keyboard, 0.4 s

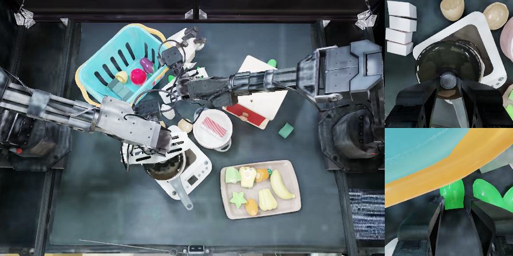R -42 784 364, -26 85 46, 87 -1 50, 25. L -76 701 115, -1 100 1, 97 1 25, 23. Camera 799, 1 96 27, 100 -1 0

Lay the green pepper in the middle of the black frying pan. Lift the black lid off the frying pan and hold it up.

R> d6 r29 s10 x15 L> a22 r46 w5 x14
